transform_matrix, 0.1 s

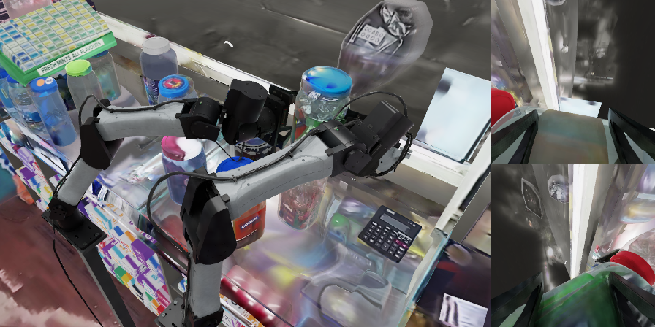R 439 -329 347, 79 42 -44, -48 -3 -88, 76. L 418 -197 364, 96 -20 -20, 21 3 98, 83. Camera -188 -531 852, 57 45 -69, 62 -78 0
right matrix: 0.387 -0.476 0.790 0.439 -0.905 -0.030 0.425 -0.329 -0.179 -0.879 -0.442 0.347; gripper: 0.076
left matrix: 0.187 0.212 0.959 0.418 0.980 0.027 -0.197 -0.197 -0.067 0.977 -0.203 0.364; gripper: 0.083

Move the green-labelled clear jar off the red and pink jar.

right matrix: 0.481 -0.406 0.777 0.381 -0.852 -0.007 0.524 -0.301 -0.208 -0.914 -0.349 0.381; gripper: 0.075
left matrix: 0.365 0.232 0.902 0.357 0.927 -0.002 -0.375 -0.264 -0.085 0.973 -0.216 0.358
